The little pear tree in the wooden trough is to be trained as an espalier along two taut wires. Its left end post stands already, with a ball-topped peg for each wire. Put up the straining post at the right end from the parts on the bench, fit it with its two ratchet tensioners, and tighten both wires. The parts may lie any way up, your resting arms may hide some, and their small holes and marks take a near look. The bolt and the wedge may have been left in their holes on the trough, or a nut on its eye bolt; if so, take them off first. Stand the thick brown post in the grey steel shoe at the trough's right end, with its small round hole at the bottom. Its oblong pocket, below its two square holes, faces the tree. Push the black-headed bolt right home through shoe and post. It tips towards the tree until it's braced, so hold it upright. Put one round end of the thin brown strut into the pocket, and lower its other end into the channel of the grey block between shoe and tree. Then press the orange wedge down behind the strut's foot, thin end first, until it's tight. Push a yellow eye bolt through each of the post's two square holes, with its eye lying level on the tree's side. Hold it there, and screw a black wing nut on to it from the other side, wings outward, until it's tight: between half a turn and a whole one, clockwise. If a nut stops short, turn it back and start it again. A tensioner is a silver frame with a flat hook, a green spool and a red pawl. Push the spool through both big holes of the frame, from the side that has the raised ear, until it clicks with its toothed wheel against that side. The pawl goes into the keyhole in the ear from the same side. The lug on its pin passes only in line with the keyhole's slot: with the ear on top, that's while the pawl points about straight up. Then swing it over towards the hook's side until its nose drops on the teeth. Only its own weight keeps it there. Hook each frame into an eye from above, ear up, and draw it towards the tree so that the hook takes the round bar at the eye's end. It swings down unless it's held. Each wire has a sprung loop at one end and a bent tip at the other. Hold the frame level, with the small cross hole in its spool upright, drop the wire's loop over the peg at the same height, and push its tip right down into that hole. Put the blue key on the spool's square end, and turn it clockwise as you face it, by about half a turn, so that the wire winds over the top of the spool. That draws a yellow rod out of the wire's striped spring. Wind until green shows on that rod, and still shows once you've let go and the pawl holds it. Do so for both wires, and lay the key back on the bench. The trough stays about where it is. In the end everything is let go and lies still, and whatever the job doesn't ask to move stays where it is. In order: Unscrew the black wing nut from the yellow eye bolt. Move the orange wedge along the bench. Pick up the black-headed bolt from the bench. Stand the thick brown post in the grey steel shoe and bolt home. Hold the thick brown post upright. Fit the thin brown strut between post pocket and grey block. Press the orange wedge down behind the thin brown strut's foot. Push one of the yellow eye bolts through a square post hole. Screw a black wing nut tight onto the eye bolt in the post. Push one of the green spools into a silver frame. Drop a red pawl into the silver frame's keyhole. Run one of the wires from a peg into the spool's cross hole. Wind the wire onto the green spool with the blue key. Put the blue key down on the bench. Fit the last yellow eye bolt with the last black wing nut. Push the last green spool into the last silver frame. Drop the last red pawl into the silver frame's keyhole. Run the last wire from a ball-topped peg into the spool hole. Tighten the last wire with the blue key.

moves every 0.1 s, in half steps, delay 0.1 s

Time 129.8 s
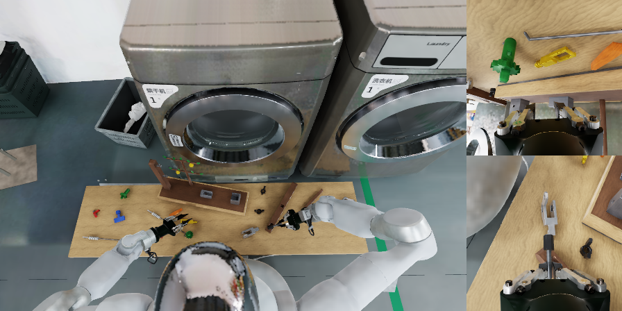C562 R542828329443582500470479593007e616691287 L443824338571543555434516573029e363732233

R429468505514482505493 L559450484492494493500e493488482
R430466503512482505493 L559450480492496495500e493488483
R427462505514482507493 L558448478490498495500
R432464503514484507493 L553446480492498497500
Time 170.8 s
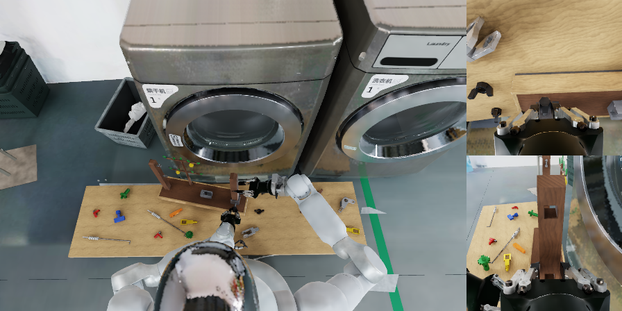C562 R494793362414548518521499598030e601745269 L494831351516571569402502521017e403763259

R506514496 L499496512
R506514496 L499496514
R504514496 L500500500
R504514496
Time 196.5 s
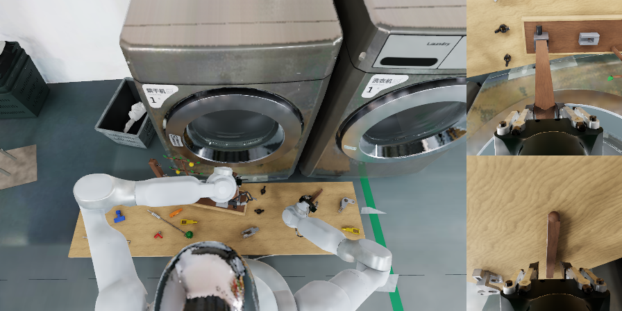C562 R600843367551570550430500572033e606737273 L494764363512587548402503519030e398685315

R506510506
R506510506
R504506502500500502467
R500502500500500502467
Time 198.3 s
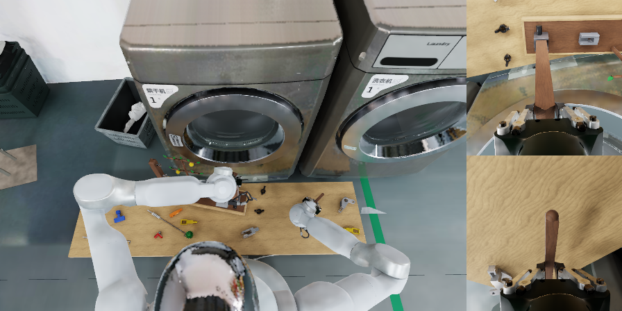C562 R598835358542580544432496573014e615727266 L494764363512587548402503519030e398685315

R474450440488504533490
R473454448488504533490
R486470475495502518490
R486472477495504518490
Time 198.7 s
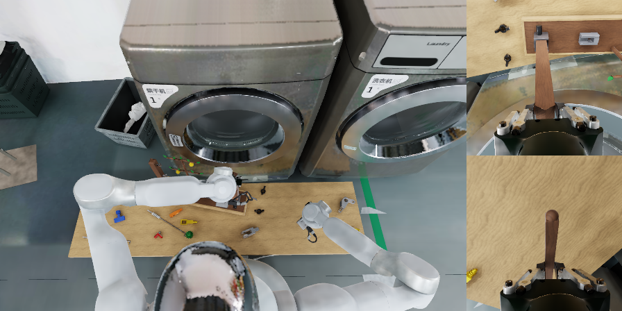C562 R593826346523591535436487576014e624714257 L494764363512587548402503519030e398685315

R466472462488506531490
R470464464490506533490
R470466466490508533490
R468470466490508533490
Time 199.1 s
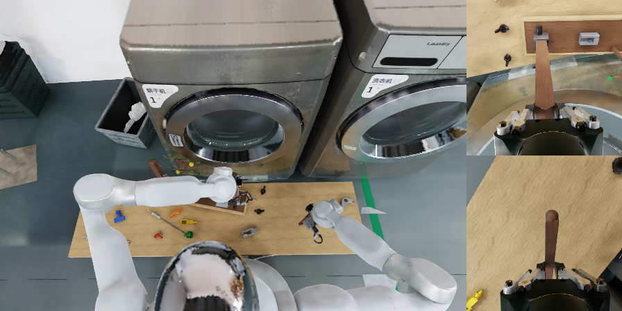C562 R584822338503597526443480580014e627707253 L494764363512587548402503519030e398685315

R470470472490508533490
R468474472490510533490
R470476476490512531490
R470478476490512531490
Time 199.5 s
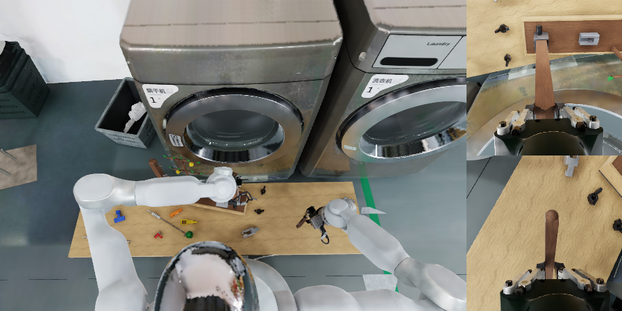C562 R574816330476596517456473586014e629699248 L494764363512587548402503519030e398685315

R467478480492514534490
R467482482490514533490
R467484484490514531490
R465486488490516531490
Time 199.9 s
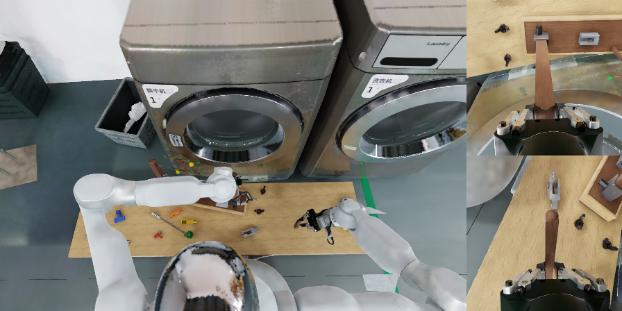C562 R565811326454587514472470591014e630696246 L494764363512587548402503519030e398685315

R463488485490516531490
R463492487490516531490
R461494487488518531490
R458494491488520531490
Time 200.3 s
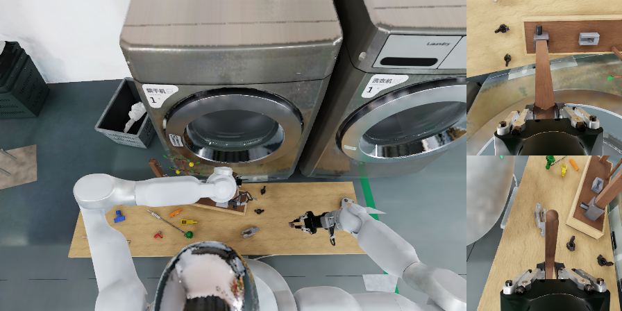C562 R555808324435575515490473596014e630696246 L494764363512587548402503519030e398685315

R456494493488518531490
R456498495488518529490
R454498499488520529490
R452498499488522529490
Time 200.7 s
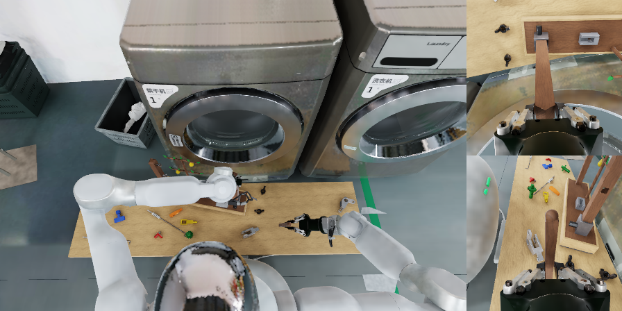C562 R547806323424562518507480598014e629699246 L494764363512587548402503519030e398685315

R452500501488522529490
R450502503486522529490
R450504505486522527490
R447504506486522527490e488548493
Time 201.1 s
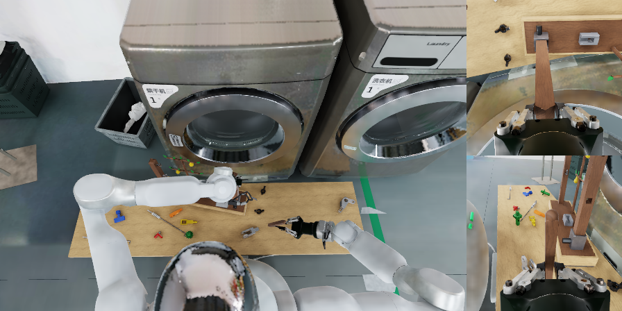C562 R535805324415545528529494596014e628706246 L494764363512587548402503519030e398685315

R447504508486522527490e487552491
R447500518486524527490
R447500518486524527490
R445506516484524525490
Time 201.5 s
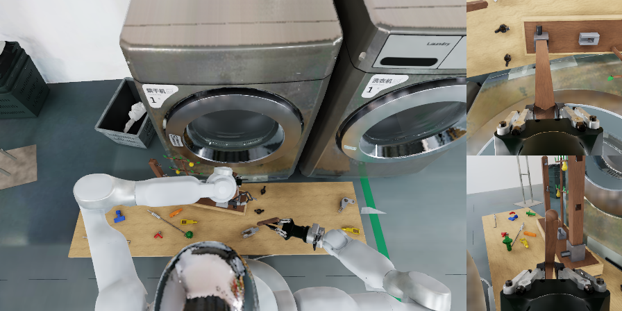C562 R525805327413531539544511589014e625716246 L494764363512587548402503519030e398685315

R445508516482524525490
R443508516482524525490
R441510518482524523490
R439510520480524523490
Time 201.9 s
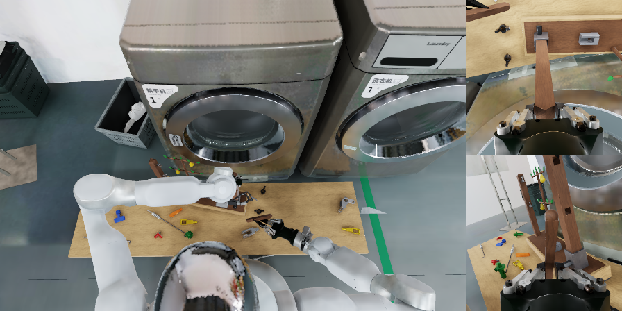C562 R515807332417522552556530577014e621726245 L494764363512587548402503519030e398685315

R436508522480526523490
R436510524480526523490
R436510526480524523490
R436512530478524523490e451566487
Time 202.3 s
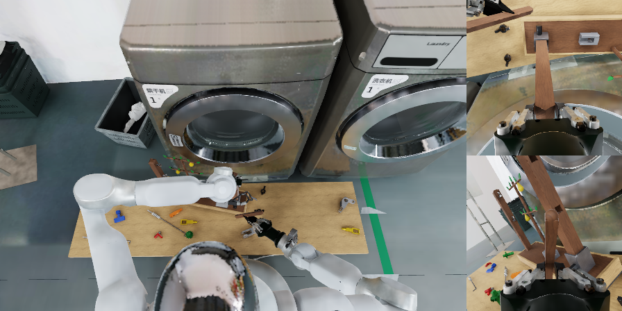C562 R503809337425518564563550560014e614738244 L494764363512587548402503519030e398685315

R438512532479524521490e447566486
R439512536479524521490
R437512538479522521490
R437516538477522518490
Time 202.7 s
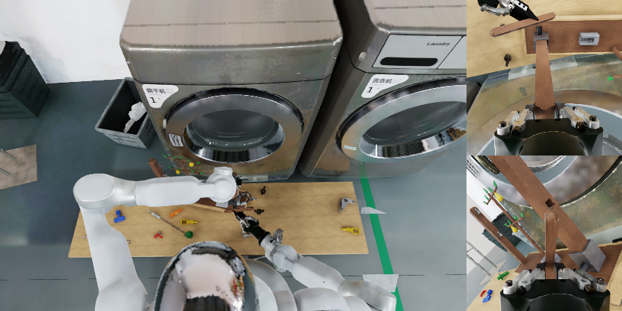C562 R493812344434519572564565541014e605748242 L494764363512587548402503519030e398685315

R437514542477522518490
R439512542479522517490
R441516542479520517490
R445514538481516515490
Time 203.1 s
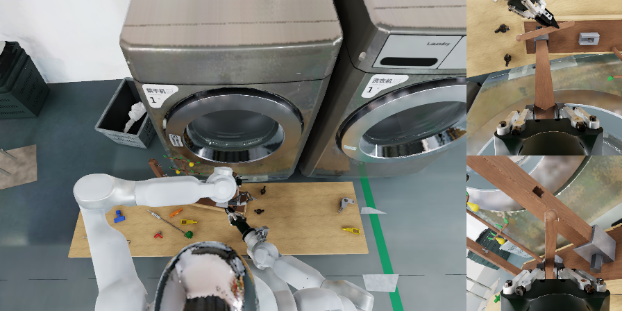C562 R482816352443525579560577519014e592759244 L494764363512587548402503519030e398685315

R453514539483514511490
R460514535485512509490e441530506
R464514532487510509490e444526504
R470514530489510507490
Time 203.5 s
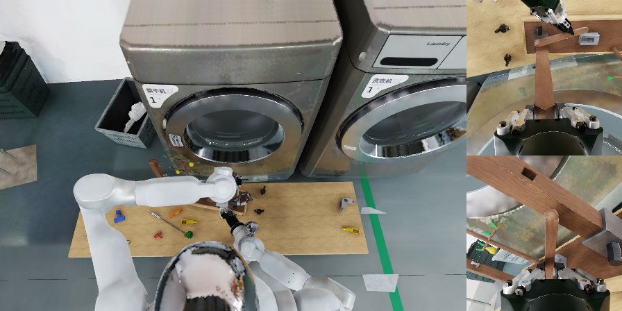C562 R472820360450531581555584502014e579766246 L494764363512587548402503519030e398685315

R474514530490508505490
R483506519494504504490
R485504515496504504490
R487508519496504504490
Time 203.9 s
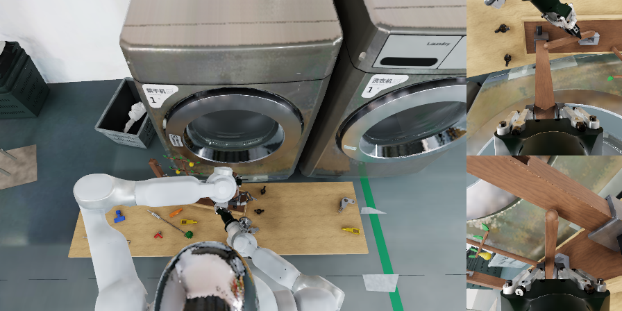C562 R468822363451533581552585496014e573768248 L494764363512587548402503519030e398685315

R488506523496504504490
R497500520
R499500520498504502490
R499500522498506502490
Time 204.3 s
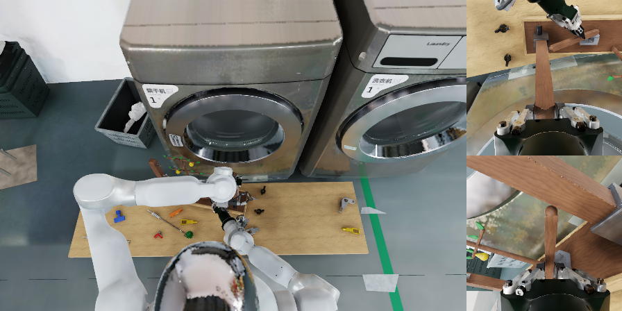C562 R465824365452535580550586493014e569769249 L494764363512587548402503519030e398685315

R499502522498506502490
R501500522498506502490
R505500522e497498522
R505502522498504500490e498496524
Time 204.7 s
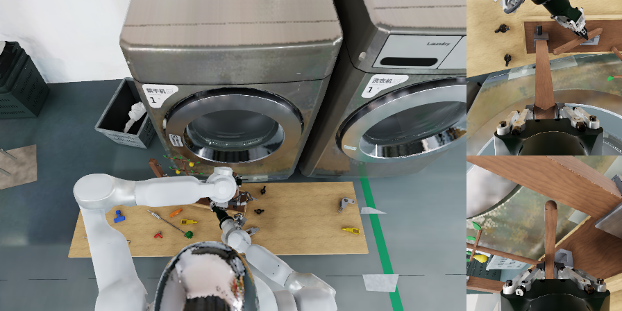C562 R463824366453536581549587490014e567770250 L494764363512587548402503519030e398685315

R507502518
R509502513
R509502509
R509502509
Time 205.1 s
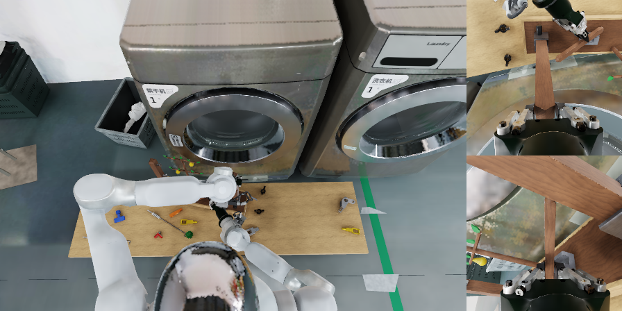C562 R463824368453536581548587490014e567770252 L494764363512587548402503519030e398685315

R509502509
R509502509
R509502509
R509502509
R510494499500504502490
R509488491502504506490
R505484482503502508490
R501484478503502508490
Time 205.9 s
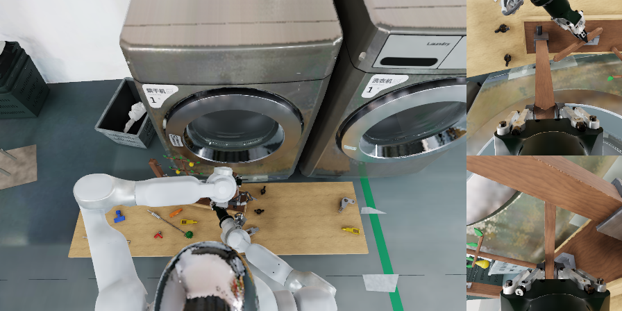C562 R464823367454534582546588490014e567770250 L494764363512587548402503519030e398685315

R501484480503502508490
R501484480503502510490
R503488486504502506490
R501492490502500504490e510496501
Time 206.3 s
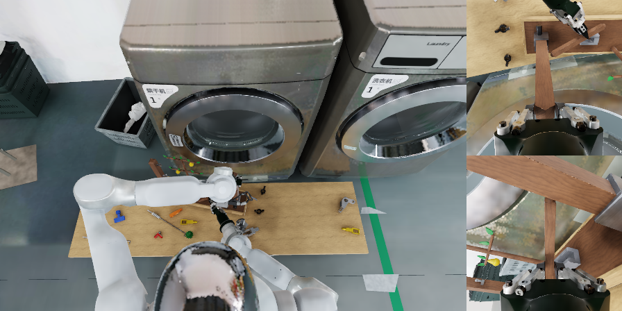C562 R464820363453529583540591491014e569770246 L494764363512587548402503519030e398685315

R500492496e510496507
R498496498
hold
hold
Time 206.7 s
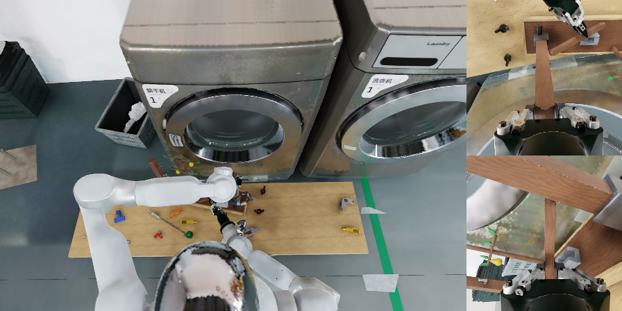C562 R464819362452528583539592492014e570769246 L494764363512587548402503519030e398685315

hold
R502498502
R506498504
R510498503
R510498501
R510500501
R508500499
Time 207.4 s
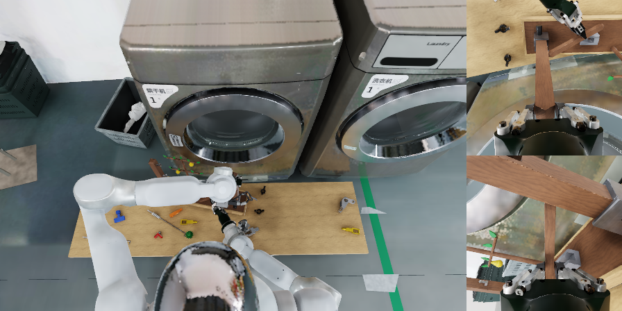C562 R466818362452528583539592492014e571769246 L494764363512587548402503519030e398685315

R508500499
R508500499
R510500499
R512500499
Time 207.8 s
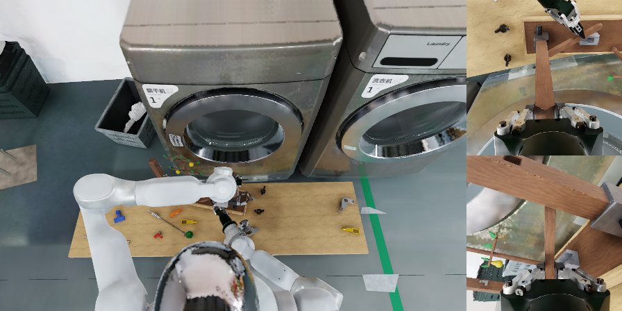C562 R467818362452528583539592492014e572769246 L494764363512587548402503519030e398685315

R514500501
R514502501
R500500500
R500500500500500500490
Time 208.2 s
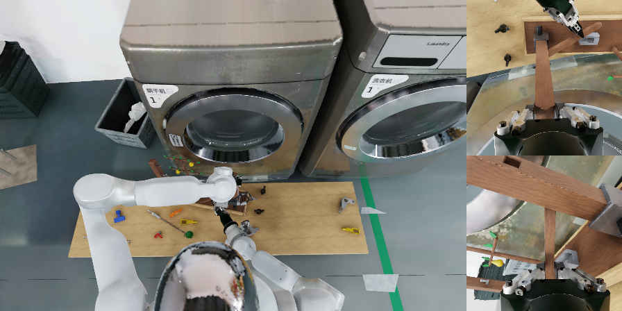C562 R467818361452528583539592492014e573768245 L494764363512587548402503519030e398685315

hold
hold
hold
hold
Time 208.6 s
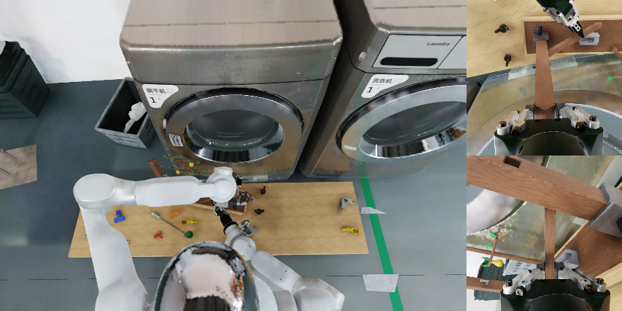C562 R467818361451527583539592492014e573768245 L494764363512587548402503519030e398685315

R504500502
R508500505
R509500509
R511500513
R513502517
R513502521
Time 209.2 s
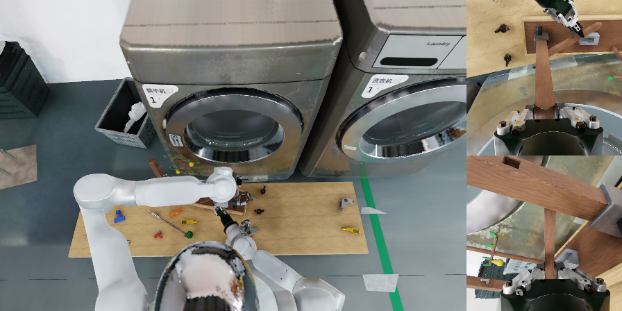C562 R467818361450527582538592493014e573768246 L494764363512587548402503519030e398685315

R514502523
R514502525
R516502525
R516502525
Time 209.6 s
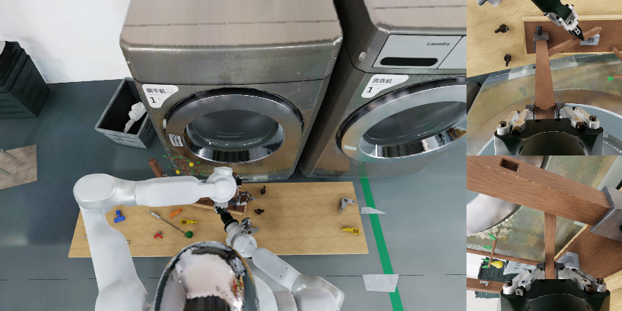C562 R467818364450527582538592493014e573768247 L494764363512587548402503519030e398685315

R516500525
R516500527
R516500527
R516500525
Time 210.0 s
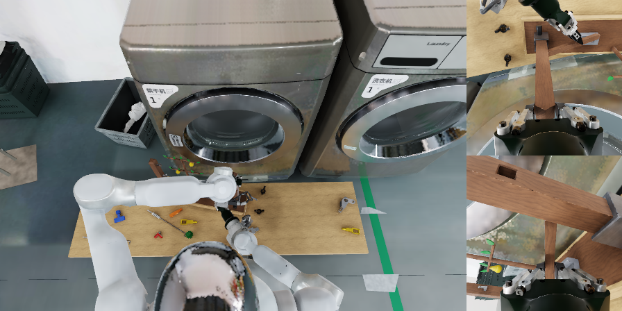C562 R469818367450527582539592493014e573768249 L494764363512587548402503519030e398685315

R511500517
R511500517
R509500513
R509500511
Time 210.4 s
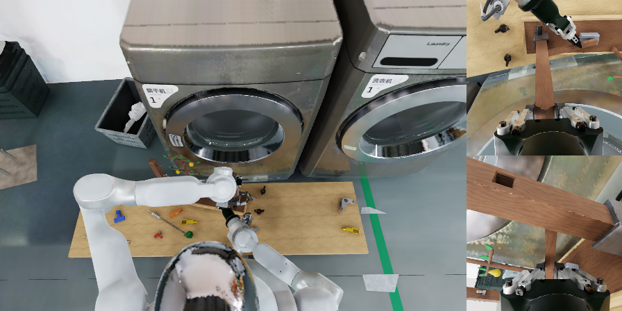C562 R469819369450527582539592493014e573768250 L494764363512587548402503519030e398685315

R509500509
R509500509
R509500509
R507500509
R508500507
R508500507
R508500507
R510502505500502496490 L502502498
R512502505498502494490 L504502498
R514502503498502494490 L506502498502500502490
R514500503501502492490 L506502498e518470507
